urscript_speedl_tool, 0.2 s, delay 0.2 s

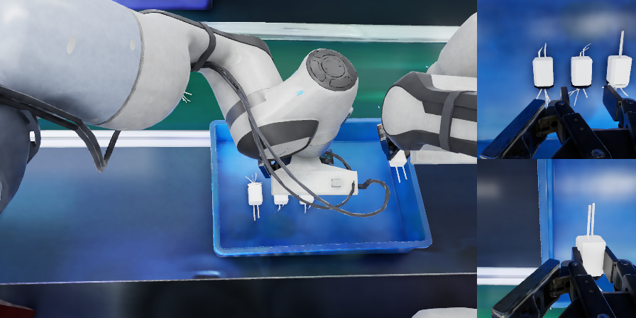R 346 717 382, 0 100 0, -100 0 -5, 27. L 140 770 351, 0 100 1, -100 0 -4, 42. Camera 857, 5 89 45, 100 -5 0

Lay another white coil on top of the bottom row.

speedl(in_tool([0.000, 0.000, 0.000, 0.00, 0.00, 0.00]), a=5) # right
rq_move(254) # right
speedl(in_tool([-0.065, 0.213, -0.003, -0.02, -0.01, 0.98]), a=5) # left
rq_move(95) # left
